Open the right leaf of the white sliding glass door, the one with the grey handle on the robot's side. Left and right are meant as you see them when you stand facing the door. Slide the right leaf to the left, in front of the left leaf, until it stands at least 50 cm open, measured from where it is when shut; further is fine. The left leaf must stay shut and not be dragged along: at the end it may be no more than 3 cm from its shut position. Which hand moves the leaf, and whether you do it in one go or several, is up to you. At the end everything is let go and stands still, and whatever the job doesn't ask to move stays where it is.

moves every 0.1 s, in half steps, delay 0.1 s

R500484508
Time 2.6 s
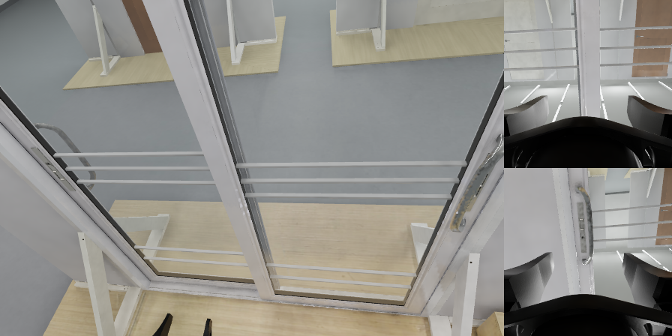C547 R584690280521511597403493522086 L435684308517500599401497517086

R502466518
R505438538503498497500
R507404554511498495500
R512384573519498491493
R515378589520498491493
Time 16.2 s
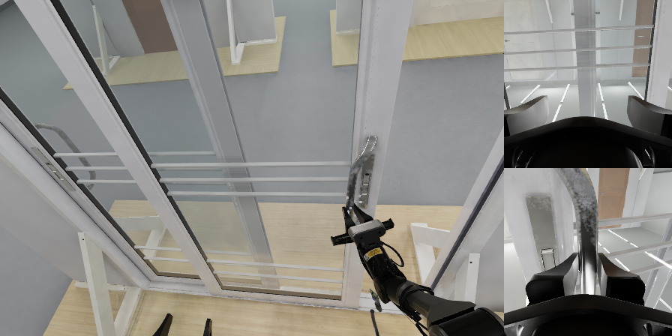C547 R532699380477493597403502477023 L435684308517500599401497517086

R341484499501466506490
R348486502499468506490
R354486502499470506490
R363486504499474504490
R376488505499476502490
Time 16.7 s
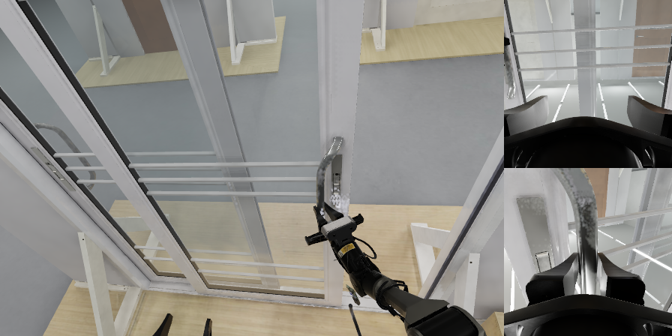C547 R512699384465491593406500465023 L435684308517500599401497517086

R386488507499478502490
R395488509500482502490
R403490507500484502490
R409490508498486500490
R416490508498488500490
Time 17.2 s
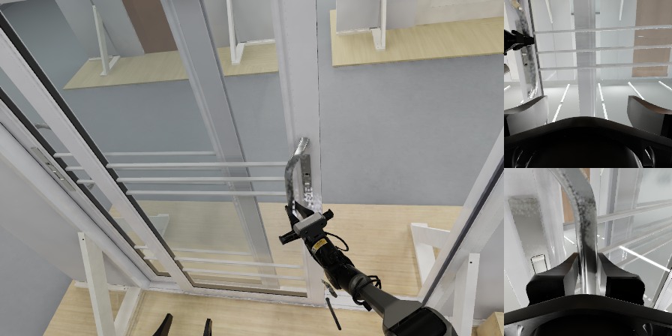C547 R493699387454490589411500454022 L435684308517500599401497517086

R423492506498488500490
R445492503498492500490
R453494503498494500490
R460494504498494499490
R464494503
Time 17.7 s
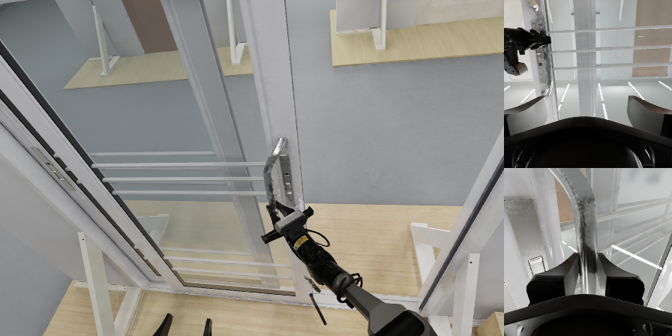C547 R480699389449490586414500449022 L435684308517500599401497517086

R476494502
R478494503
R480494503496498499490
R478496503
R481496505
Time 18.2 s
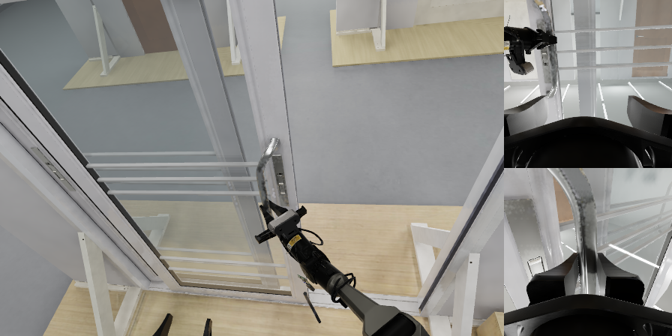C547 R475699389448489585415500447022 L435684308517500599401497517086

R481496507495498497490
R481496507
R485496506495498497490
R493496504
R499496502
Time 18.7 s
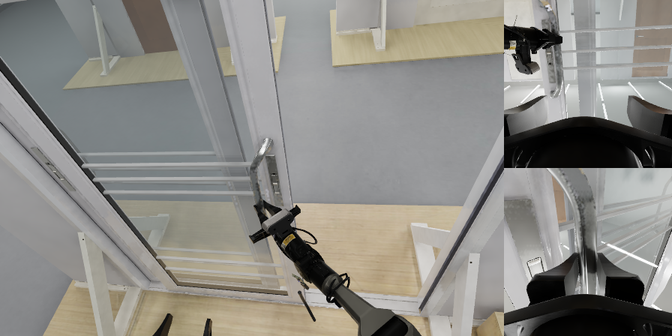C547 R471699390446489584416499446021 L435684308517500599401497517086

R503496503
R503496503
R503496503
R503496503
R503496503
R503496503
R503496503
R503496503
R503496503
R503496503
R503496503
R504460501500500500534
R504422499503500503534
R510426491502500501527
R516424482507500502508
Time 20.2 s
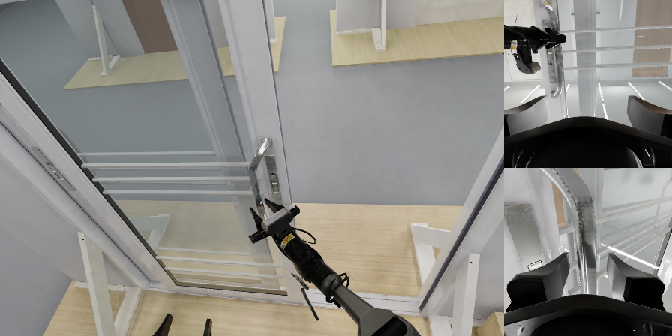C547 R471698390446492584416497446050 L435684308517500599401497517086

R526440465508500500500
R534460455508500500500
R544472442508502498500
R550474434508502498500
R555472429508502500500
